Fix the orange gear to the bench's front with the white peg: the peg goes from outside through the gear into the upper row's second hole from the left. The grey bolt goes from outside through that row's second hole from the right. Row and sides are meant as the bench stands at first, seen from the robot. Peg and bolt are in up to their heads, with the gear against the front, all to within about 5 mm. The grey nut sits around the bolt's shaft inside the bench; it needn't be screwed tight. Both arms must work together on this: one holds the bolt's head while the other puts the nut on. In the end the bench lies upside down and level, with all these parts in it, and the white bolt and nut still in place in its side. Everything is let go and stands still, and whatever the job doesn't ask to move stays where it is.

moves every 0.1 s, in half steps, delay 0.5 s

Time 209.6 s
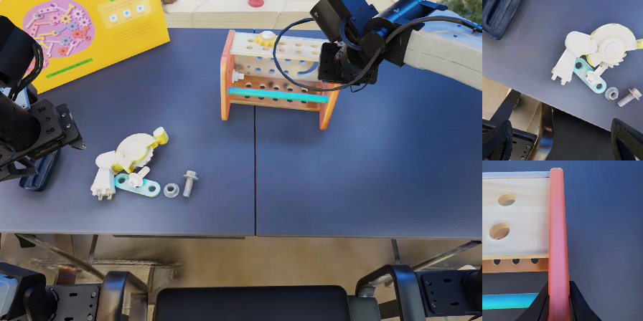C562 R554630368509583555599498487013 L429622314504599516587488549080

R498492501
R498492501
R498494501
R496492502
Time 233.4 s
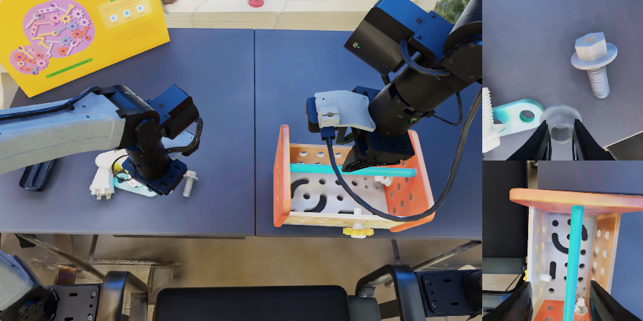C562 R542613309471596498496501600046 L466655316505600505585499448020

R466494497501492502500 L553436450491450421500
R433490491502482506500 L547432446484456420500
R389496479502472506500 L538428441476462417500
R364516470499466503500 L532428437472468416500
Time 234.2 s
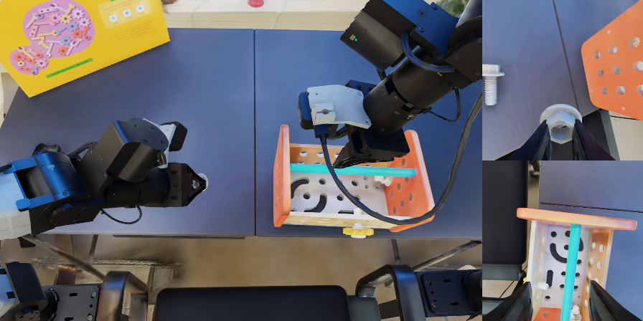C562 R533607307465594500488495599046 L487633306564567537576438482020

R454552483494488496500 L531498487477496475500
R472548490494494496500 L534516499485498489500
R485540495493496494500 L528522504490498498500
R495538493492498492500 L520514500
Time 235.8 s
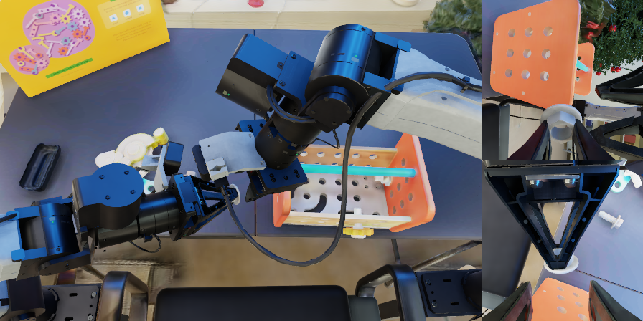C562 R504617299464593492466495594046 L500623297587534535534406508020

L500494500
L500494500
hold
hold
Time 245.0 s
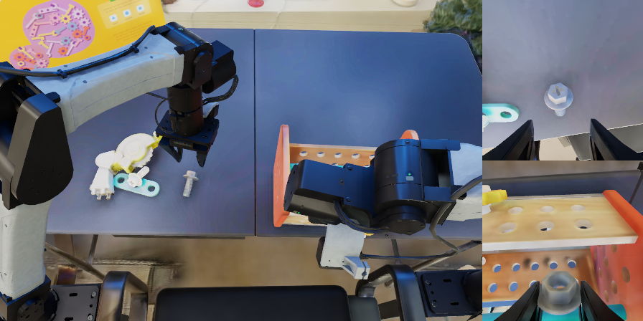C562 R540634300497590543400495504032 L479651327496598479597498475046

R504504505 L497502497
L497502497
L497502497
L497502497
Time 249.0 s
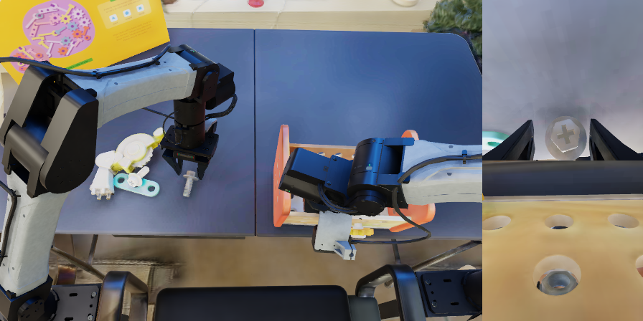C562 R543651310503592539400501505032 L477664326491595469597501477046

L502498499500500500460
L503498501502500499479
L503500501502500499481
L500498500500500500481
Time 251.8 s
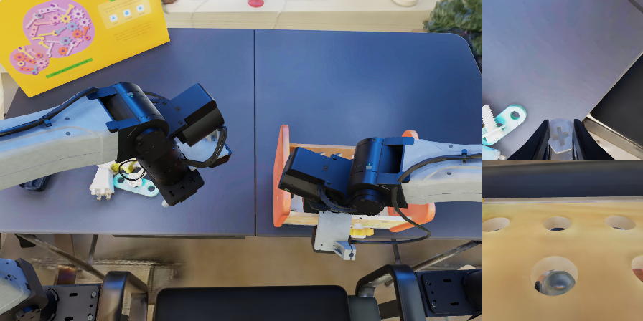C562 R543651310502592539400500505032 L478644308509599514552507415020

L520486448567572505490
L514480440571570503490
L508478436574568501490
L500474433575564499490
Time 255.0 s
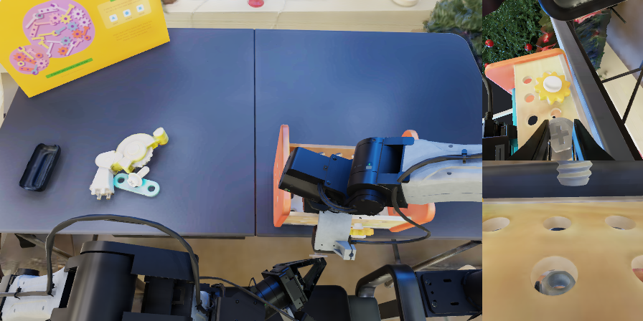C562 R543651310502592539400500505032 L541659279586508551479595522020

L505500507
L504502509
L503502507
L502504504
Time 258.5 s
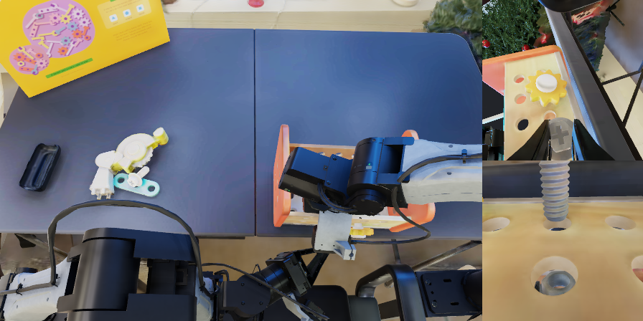C562 R543651310502592539400500505032 L543660284587509549478596520020

L501488502
L501490502
L500492500
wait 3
L498500496
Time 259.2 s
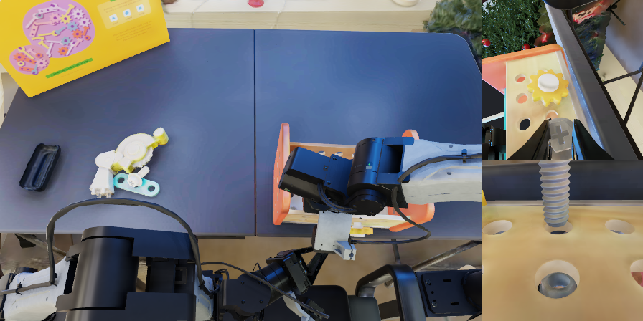C562 R543651310502592539400500505032 L543659284587509549479596520020

L499502492
L497502488
L498504484503502501490
L497504482
L498506479
L499508481
L499508481
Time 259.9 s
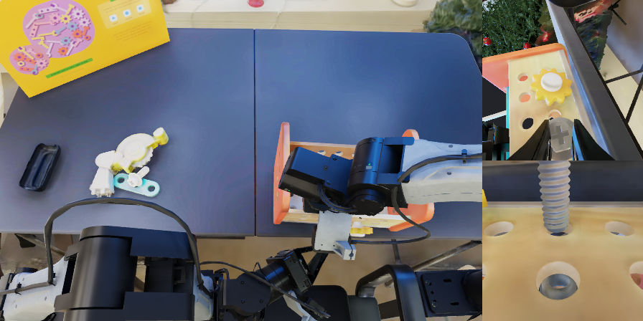C562 R543651310502592539400500505032 L543658284586509550479596520020

L499508481
L499508481
L499508481
L499508481
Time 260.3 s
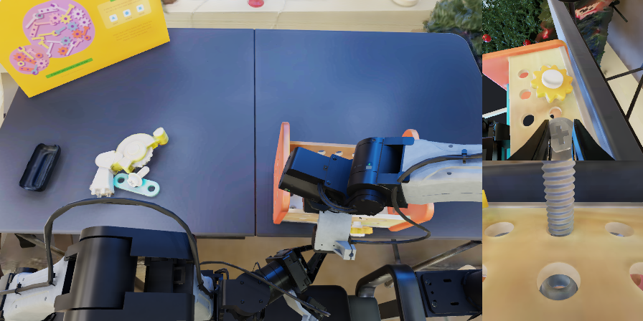C562 R543651310502592539400500505032 L543658285586508551480596519020

L498508484
L498512490
L497512497
L496512500
L497510499
L500508500
L500506500
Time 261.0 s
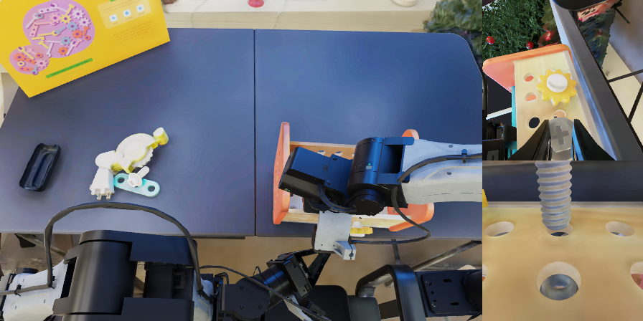C562 R543651310502592539400500505032 L543657283586507550481596521020

L501506502
L500506500
L500506500
L501506502
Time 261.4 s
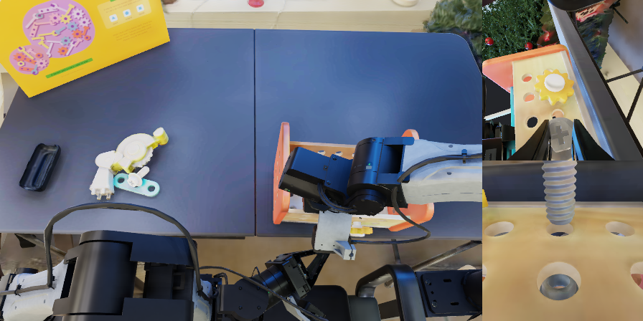C562 R543651310502592539400500505032 L543658282586508550479596521020

L501506502
L500506500
L500504500
L500504500
L500504500
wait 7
L499504503
L500502504
L500500504
L500498506
L500498511
L500496515
L501496517
L500496520
L500494515
L500494515
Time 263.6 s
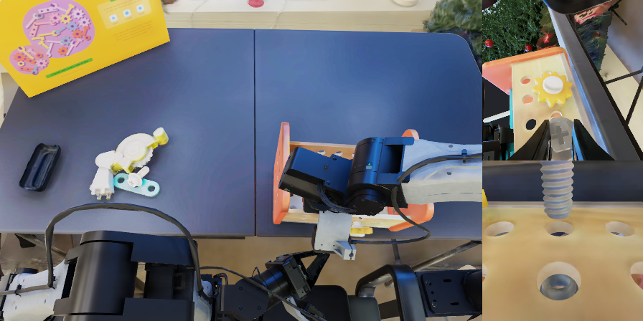C562 R543651310502592539400500505032 L543659282587508549479596521019

L500494511
L500494511
L499494509
L499494509
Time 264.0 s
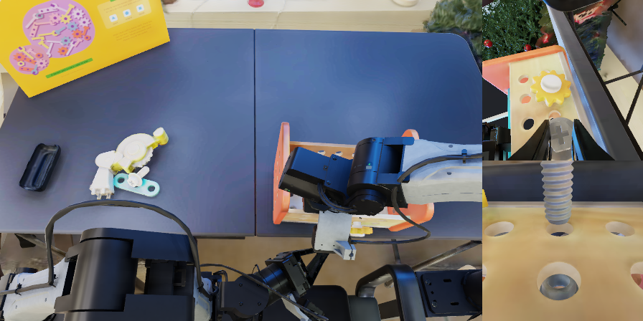C562 R543651310502592539400500505032 L543659284587508549479596521019

L501494508
L500494504
L500494504
L500494504
L500494504
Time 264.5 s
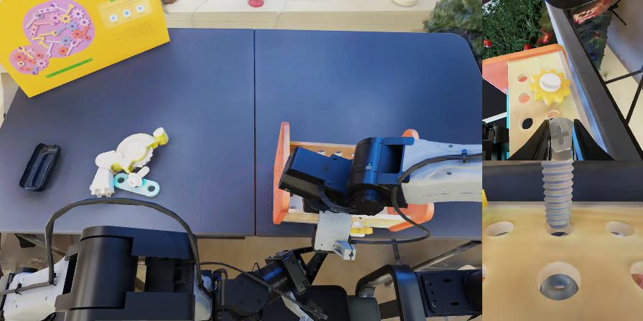C562 R543651310502592539400500505032 L543659284587509549479596521019

L500494504
L500494504
L502494504
L501494502
L501494502
L501494502
L501492508
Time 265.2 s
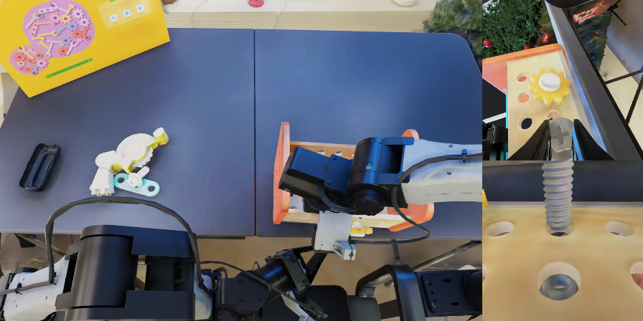C562 R543651310502592539400500505032 L543659285587509548479596521019

L501490513
L500488522
L501486528499500498490
L500484526
R498502494 L499480529
R498502494 L497478529498494496490
R498502494 L497476534498492494490
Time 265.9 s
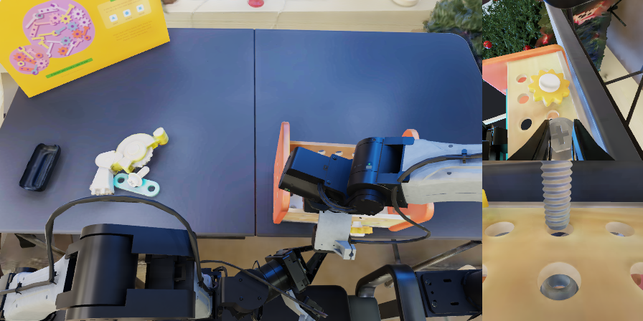C562 R543651310502592539400500505032 L543659285587509548479595521019

R498502494 L496472536498492494490
R497504493 L495472541500490494490
R497504493 L495470541499488492490
R496504491 L494470542499488492490
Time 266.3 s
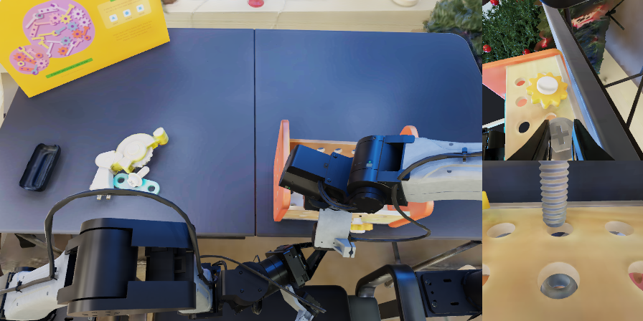C562 R543651311503591540400501506032 L544660286589511545478595521020

R498504490 L494470542499486492490
R496504491 L493470540499484492490
R497504493 L493470540501484491490
R497504493 L493470540501484491490
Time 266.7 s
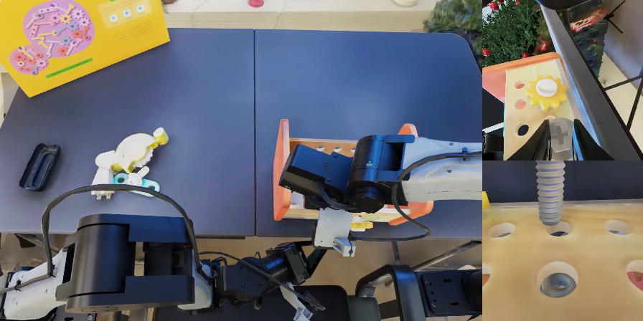C562 R543650311503591541400501506032 L544660287590512543477595521020

R497504493 L493470540499484492490
R497504493 L493470540499484492490
R497504493 L492472538501484491490
R499504492 L492472538501484493490
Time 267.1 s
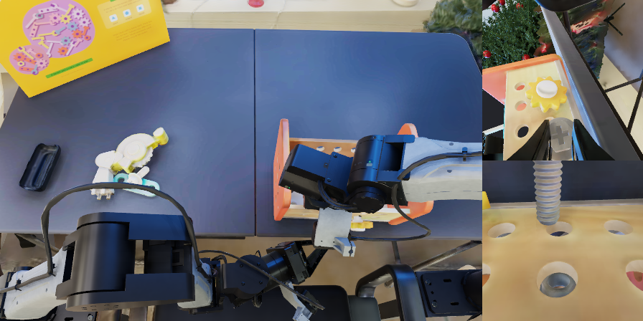C562 R543650311503591541400501506032 L544660287590512542477595521019

R499504492 L491472536501484493490
R499504492 L493472535501484493490
R499504492 L491472536501484493490
R497504493 L491472536501484491490
R497504493 L491472536501484491490
R497504493 L491472536501484493490
R497504493 L491472536501484491490
R499504492 L491472536501484491490
R499504492 L500500500500500500490
R497504493
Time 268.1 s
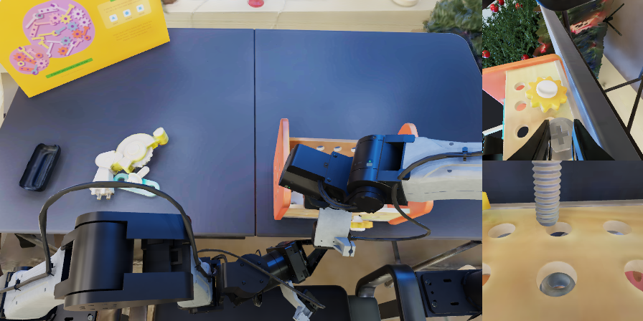C562 R543650311503591541400501506032 L544660287590513541477595521019

R499504492
R500504494
R500504494
R500504494
R500504496 L498500501
R500504496 L498500496
R501504497 L499500492
R500502500 L497500488
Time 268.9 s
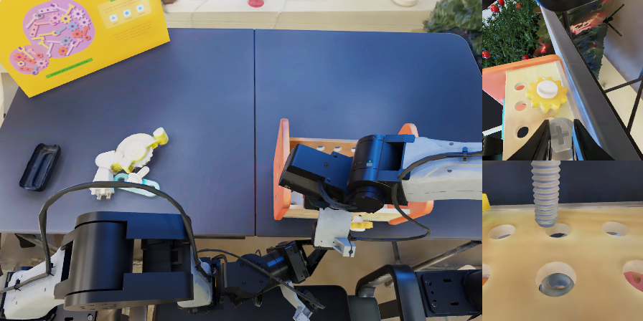C562 R543650311503591541400501506032 L544660287590513541477595521019

R500504504 L498500484499496498490
R499502509496498500490 L496498480499492498490
R502502514 L495494478496488495490
R503502518 L495490478495486493490
R503502518 L496488476495488493490
R504500520 L500486474494490492490
R504500520505500496490 L502486473495494493490
R506500519505500496490 L504488472495496493490
R507500521507502495490 L506488474496500495490
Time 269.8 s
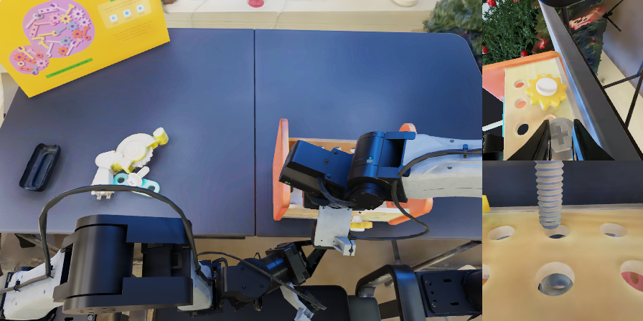C562 R543651311502593538400500505032 L544660287588512546477595520019

R507498521507502495490 L508492473496502495490
R508498520507502495490 L508492473498504496490
R510498518507502495490 L510492472498504496490
R509496516507502495490 L510492472498506496490
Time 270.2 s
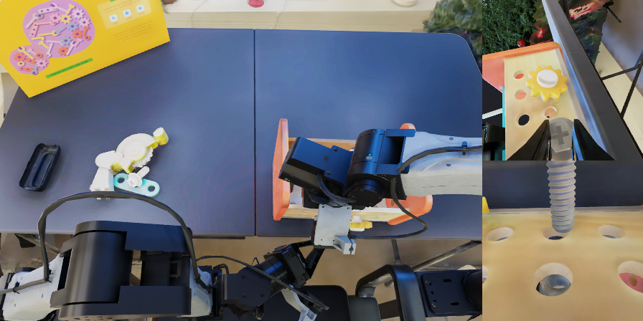C562 R542651311501593536400499504032 L542659287585511552477596517019

R508496514507502497490 L511494474498506496490
R505496511506500498490 L510496476498506496490
R504496509 L509498479499508498490
R506496508 L506500482498508501490
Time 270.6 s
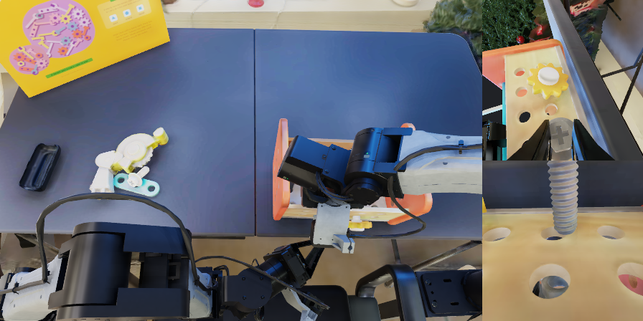C562 R542651311501594535400500504032 L542659287584511553477596516019

R503496507 L505502485498508501490
R502494506 L504504490498506501490
R502496504 L502508490
R499496503 L501508493
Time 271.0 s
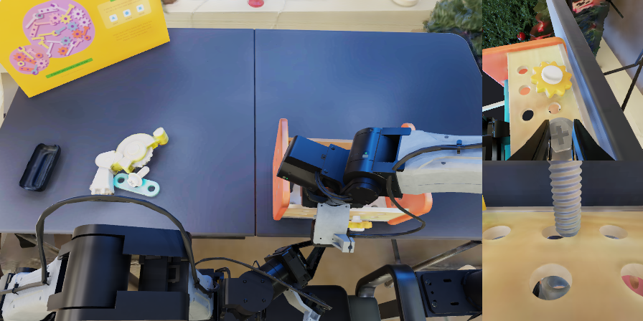C562 R542652312502593535400501503032 L542657287583510555479597515019

L500508496
L499508498
L499506498
L498506501
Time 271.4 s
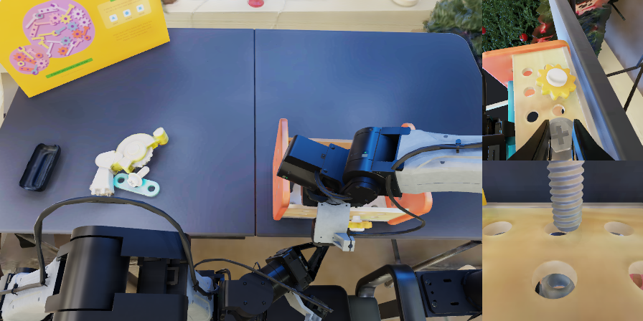C562 R543652312503593537400502503032 L543657285584509554480597515019

L498504501
L498504501
L498504501
L498504501
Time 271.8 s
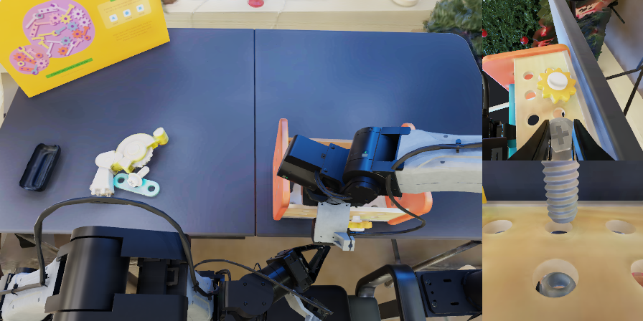C562 R543651313503593537400502503032 L543657285585510552480597515019

L498504501
L498504501
L498504501
L498504501
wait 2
L499504503503500501490
L498504505
L499506507503502501490
L500508511505504502490
L499510509505504502490
L498512510506504504490
L496516512504502505490
L495518513505500507490
L495518513503498507490
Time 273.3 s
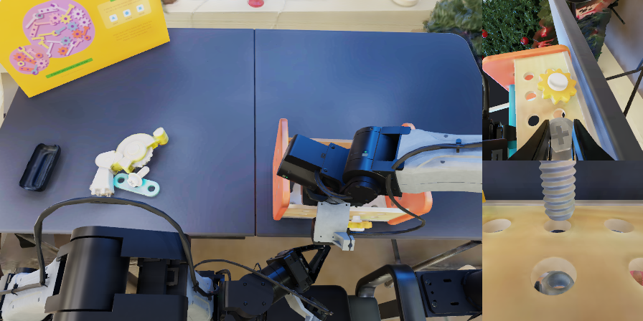C562 R543651313503593537400501503032 L543657284585509552481597515019

L495518513502498506490
L494518511
L494516507
L497510503
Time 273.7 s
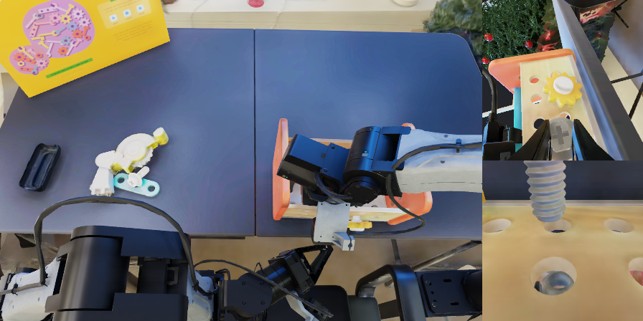C562 R543651313503593537400501503032 L544656284586508550482597516019

hold
hold
hold
hold
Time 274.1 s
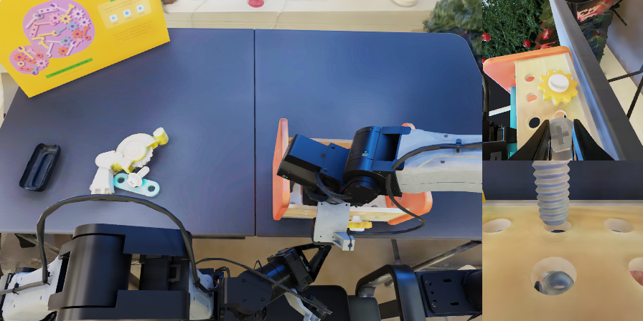C562 R543651313503593537400501503032 L543658285586509550480596517019

L499500503
L500500504
L500498506
L499498507
L500498506
L501498508
L500496506
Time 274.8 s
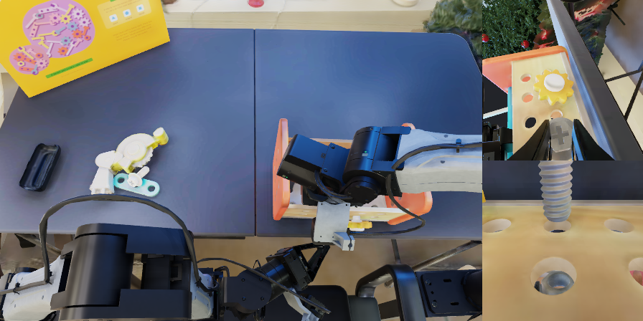C562 R543651313503593537400501504032 L543658286586509550480596517019

L501496508
L501496508
L500496506
L500496504
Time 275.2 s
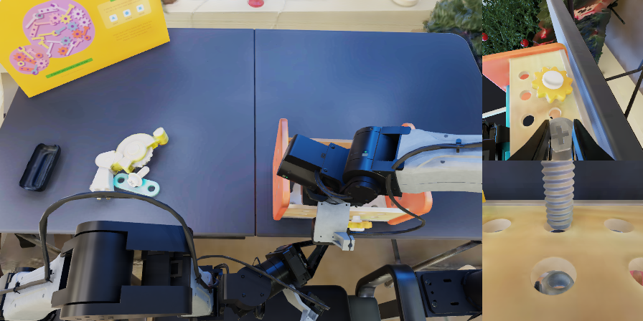C562 R543651313503593537400501504032 L543658287586509550479596517019

L501496502
L501496502
L501496502
L501496502
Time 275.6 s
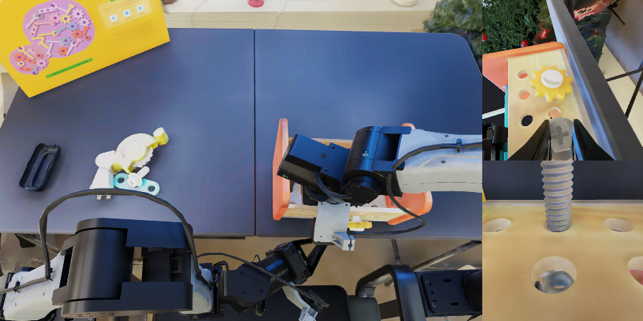C562 R542651313503593537400501504032 L543658288586510550480596517019

L501496502
L500496500
L501496502
L500496500
L500496500
L500496500
L500496500
L502496499
L502494504
L501494508
L502492514
L500492522
L502490525
L502490525
L502492521
L502492521
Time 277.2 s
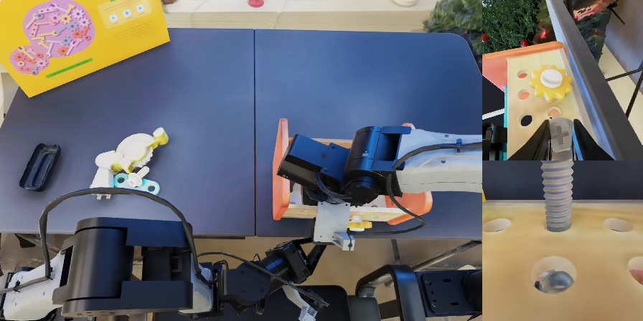C562 R542651313503593537400501504032 L543658288586510550479596517019

L502492521
L503492518
L501492519
L502492521
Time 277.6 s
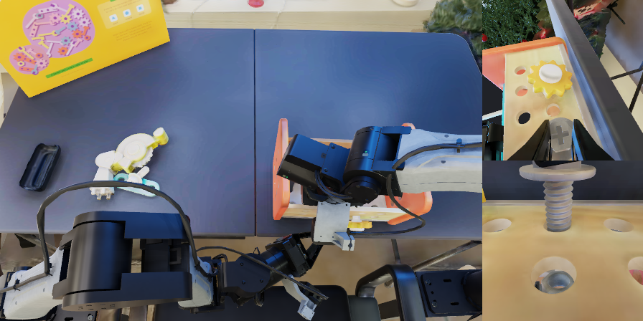C562 R542651313503593537400501504032 L543658291586510549479596518019

L503492518
L502492516
L503492512
L503492512
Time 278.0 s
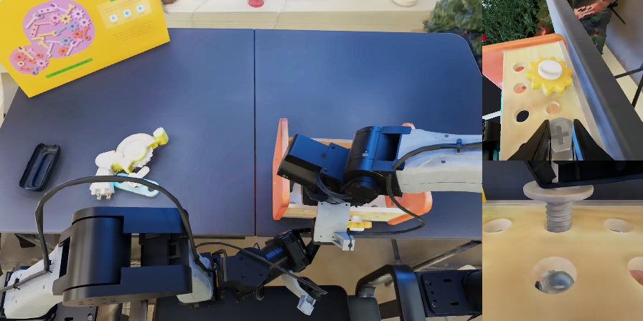C562 R542651313503593537400501504032 L543657293587510549479596518019

L503492512
L503492512
L501494508
L502494504
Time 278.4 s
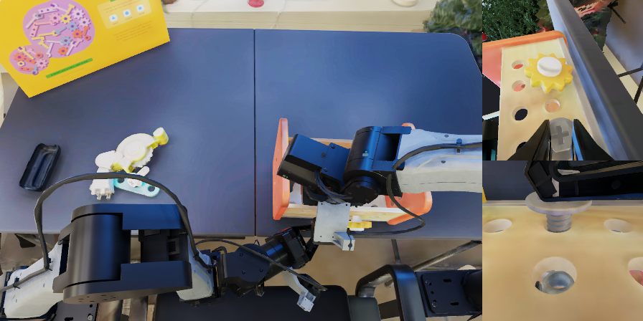C562 R542651313503593537400501504032 L543657294587510549479596518019

L501494502
L501494502
L501496502
L501496502
L500496500
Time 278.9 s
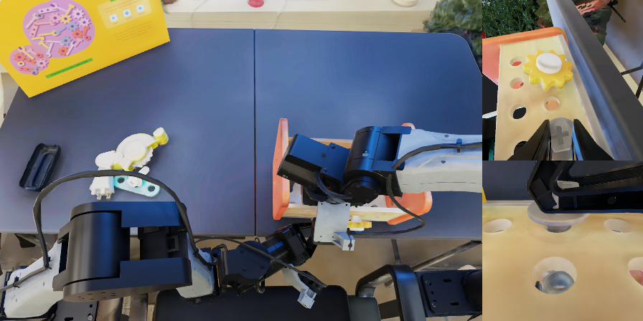C562 R542651313503593537400501504032 L544657295586510549479596517019

L502496499
hold
hold
hold
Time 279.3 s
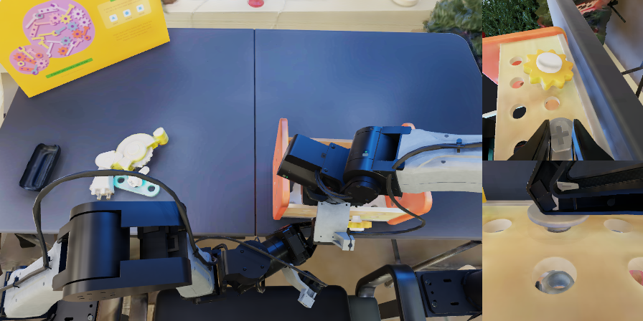C562 R542651313503593537400501504032 L544657295586510550479596517019

hold
R500502500
R500504500501502502490
R500506500
R502510499
R501512497496502502490
R503514497492502501490
R502516495489500500490
R502518495488500498490
R501518493488498498490
R501520493488498498490
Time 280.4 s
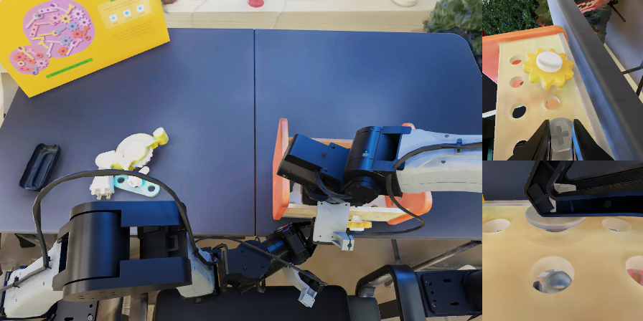C562 R542651313502593537400501504032 L544657296586510550479596517019

R500520496488498498490
R502522495490496496490
R500522496491496495490
R501522497491496495490
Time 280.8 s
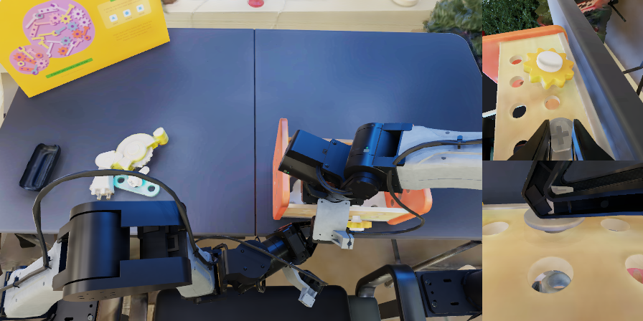C562 R542652313501594534400499506032 L544657296586510550479596517019

R501522497491496495490
R501522497491496495490
R502522495493496494490
R502522495491498493490
